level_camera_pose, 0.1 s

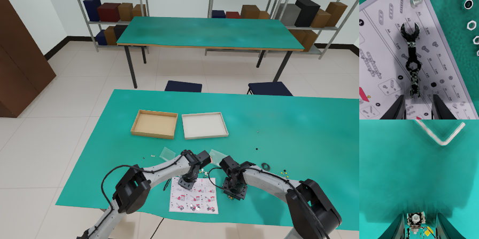R 252 867 277, 2 100 -4, 89 -3 -46, 30. L 44 857 325, 0 100 0, 49 0 87, 26. Camera 883, 0 75 66, 100 0 0
R563717319502600496589497454030 L511714331500600500549500587026

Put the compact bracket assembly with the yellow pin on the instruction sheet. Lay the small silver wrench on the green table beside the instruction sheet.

R562717321501600499590499457029 L510717331499600499548501588024
